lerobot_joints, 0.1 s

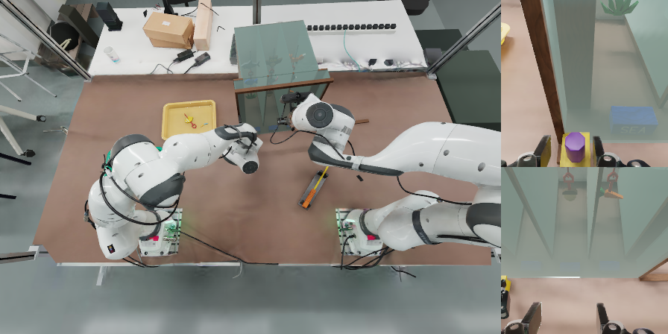R joints 37 -9 9 -134 -33 145 63, 436 -139 299, 49 6 -87, 12 -99 0, 52. L joints -64 34 12 -115 81 144 -135, 484 73 56, 76 11 -64, 14 -99 0, 40. Camera -33 28 1051, 32 1 -95, -1 -100 -2
{"right_j1.pos": 37.3, "right_j2.pos": -9.1, "right_j3.pos": 8.7, "right_j4.pos": -133.6, "right_j5.pos": -32.5, "right_j6.pos": 144.9, "right_j7.pos": 63.5, "right_grip.pos": 61, "left_j1.pos": -63.7, "left_j2.pos": 34.0, "left_j3.pos": 12.1, "left_j4.pos": -115.3, "left_j5.pos": 81.4, "left_j6.pos": 144.2, "left_j7.pos": -135.1, "left_grip.pos": 47}

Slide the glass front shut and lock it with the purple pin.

{"right_j1.pos": 37.3, "right_j2.pos": -9.1, "right_j3.pos": 8.7, "right_j4.pos": -133.6, "right_j5.pos": -32.5, "right_j6.pos": 144.9, "right_j7.pos": 63.5, "right_grip.pos": 60, "left_j1.pos": -63.8, "left_j2.pos": 33.8, "left_j3.pos": 12.0, "left_j4.pos": -115.2, "left_j5.pos": 81.5, "left_j6.pos": 144.4, "left_j7.pos": -134.8, "left_grip.pos": 55}
